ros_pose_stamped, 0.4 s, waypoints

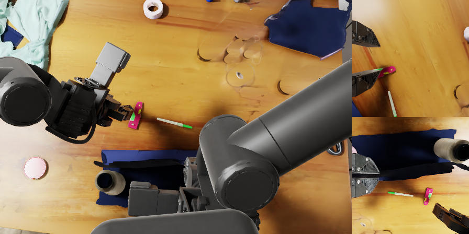R 227 -42 149, 37 11 -92, 93 -8 36, 9. L 378 126 76, 30 -16 -94, -49 -87 -1, 46. Camera 149 0 845, 25 -2 -97, 0 -100 2
right_pose: {position: {x: 0.2269, y: -0.0421, z: 0.1486}, orientation: {x: 0.713, y: 0.673, z: 0.173, w: 0.088}}
right_gripper: {position: 0.0089}
left_pose: {position: {x: 0.3778, y: 0.1257, z: 0.0765}, orientation: {x: 0.953, y: -0.249, z: 0.169, w: 0.040}}
left_gripper: {position: 0.0463}

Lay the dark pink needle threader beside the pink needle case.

right_pose: {position: {x: 0.2271, y: -0.0420, z: 0.1488}, orientation: {x: 0.713, y: 0.673, z: 0.174, w: 0.088}}
right_gripper: {position: 0.0000}
left_pose: {position: {x: 0.3661, y: 0.1069, z: 0.0643}, orientation: {x: 0.964, y: -0.200, z: 0.169, w: 0.036}}
left_gripper: {position: 0.0456}
